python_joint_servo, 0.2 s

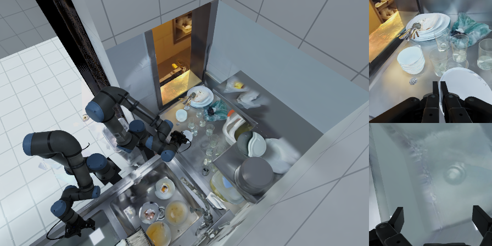R joints -132 -93 -147 -5 103 -12, 263 -515 428, 45 -10 -89, -44 -89 -12, 88. L joints -76 -80 -130 -71 147 -92, 301 357 596, -31 78 -54, 95 26 -17, 5. Camera 755 -151 1900, -33 39 -86, 75 66 1
right.servo_j([-2.297, -1.626, -2.568, -0.089, 1.797, -0.201])
right.gripper.move(0.088)
left.servo_j([-1.318, -1.392, -2.275, -1.237, 2.568, -1.603])
left.gripper.move(0.005)

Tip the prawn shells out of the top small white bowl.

left.servo_j([-1.050, -1.365, -2.397, -0.976, 2.532, -1.659])
left.gripper.move(0.000)
